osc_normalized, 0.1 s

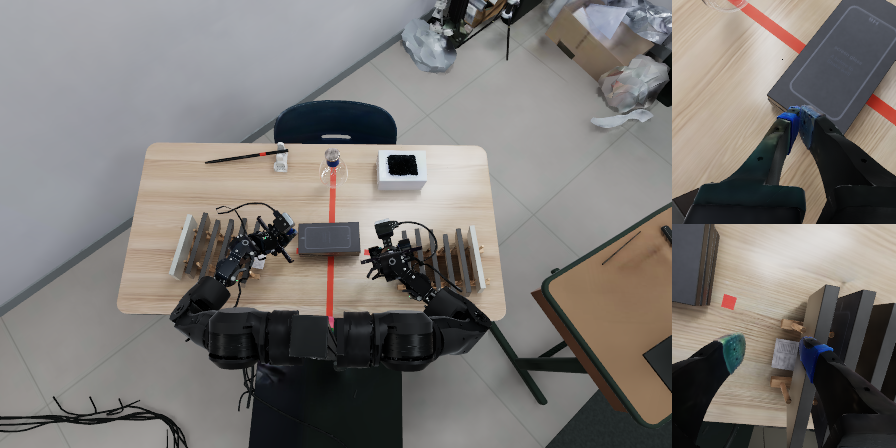R 268 -177 126, 46 -8 -89, 21 -96 20, 44. L 320 103 108, 46 -58 -67, -78 -62 0, 0. Camera -37 -37 1210, 33 1 -94, 1 -100 -1

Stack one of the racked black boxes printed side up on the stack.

[-0.078, -0.037, 0.027, -0.016, -0.003, -0.077, 0.08, 0.000, 0.000, 0.000, -0.001, 0.004, 0.002, 1.00]
